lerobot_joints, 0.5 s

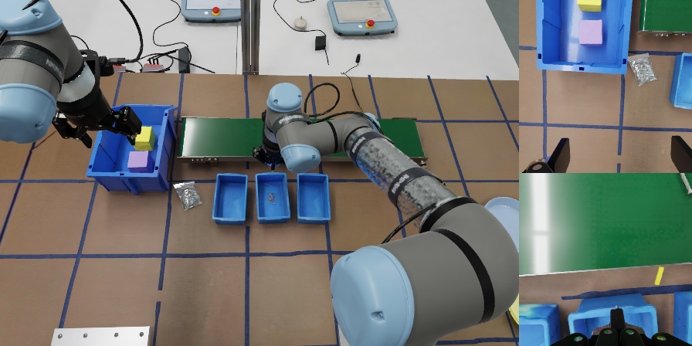R joints 105 -66 96 -121 -89 20, 562 -85 21, 0 0 -100, -7 -100 0, 1. L joints -87 -85 -89 -96 91 0, 461 277 306, 1 -1 -100, 6 -100 1, 88. Camera 77 -17 915, 46 -3 -89, -1 -100 2
{"right_j1.pos": 104.6, "right_j2.pos": -66.3, "right_j3.pos": 95.9, "right_j4.pos": -120.9, "right_j5.pos": -88.6, "right_j6.pos": 20.0, "right_grip.pos": 1, "left_j1.pos": -86.7, "left_j2.pos": -84.8, "left_j3.pos": -88.9, "left_j4.pos": -96.0, "left_j5.pos": 90.6, "left_j6.pos": 0.3, "left_grip.pos": 100}

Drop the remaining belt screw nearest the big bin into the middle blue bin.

{"right_j1.pos": 106.6, "right_j2.pos": -72.0, "right_j3.pos": 107.5, "right_j4.pos": -126.8, "right_j5.pos": -88.6, "right_j6.pos": 16.4, "right_grip.pos": 0, "left_j1.pos": -86.7, "left_j2.pos": -84.8, "left_j3.pos": -88.9, "left_j4.pos": -96.0, "left_j5.pos": 90.6, "left_j6.pos": 0.3, "left_grip.pos": 100}
